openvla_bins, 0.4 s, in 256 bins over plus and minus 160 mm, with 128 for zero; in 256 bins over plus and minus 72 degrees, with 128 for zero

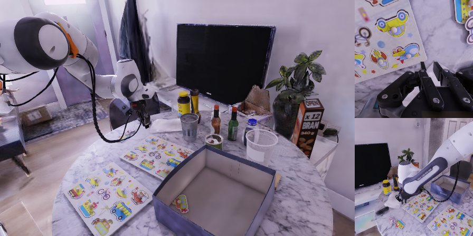R -164 36 1032, 16 81 57, -57 -40 72, 23. Camera 599, -6 -88 -48

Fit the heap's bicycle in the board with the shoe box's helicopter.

65 119 170 127 77 95 67
